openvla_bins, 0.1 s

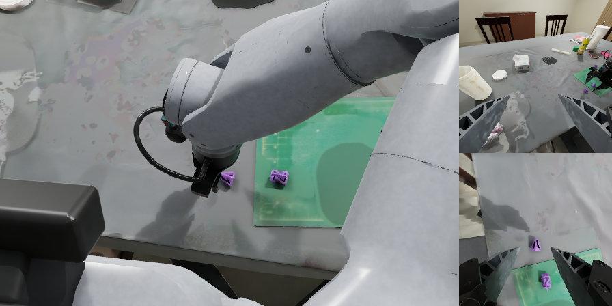R -17 20 860, 1 31 95, 33 -90 29, 51. L -437 -56 713, 50 -46 73, 85 41 -32, 83. Camera 858, -17 -35 -92

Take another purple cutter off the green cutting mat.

133 127 129 130 127 126 161 128 128 128 128 128 128 255
